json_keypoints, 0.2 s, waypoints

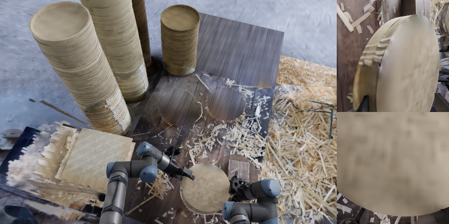R 391 -157 141, -1 41 -91, 100 3 0, 88. L 388 61 179, 0 -76 -65, 1 -65 76, 88. Camera -38 14 1502, 50 18 -85, 35 -94 0
{"right": {"points": [392.8, -206.6, 250.6, 337.3, -158.4, 141.6, 444.8, -155.4, 141.2]}, "left": {"points": [387.2, 152.4, 256.2, 388.3, 26.0, 219.8, 387.0, 95.5, 137.7]}}

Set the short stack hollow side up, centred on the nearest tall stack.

{"right": {"points": [396.2, -208.5, 252.1, 340.5, -159.4, 143.5, 448.1, -156.4, 143.1]}, "left": {"points": [392.3, 148.6, 257.6, 393.7, 22.2, 221.7, 392.3, 91.3, 139.3]}}
